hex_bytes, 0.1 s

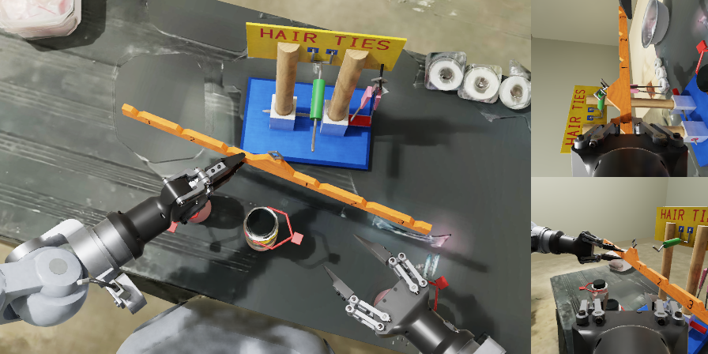R 104 865 90, -67 29 69, 72 1 69, 58. L -37 861 218, 80 16 59, -7 98 -18, 18. Camera 1134, 0 98 22, 100 0 0

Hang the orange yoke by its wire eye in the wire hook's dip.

8008008008008008005988367FD81D82281082CFFF
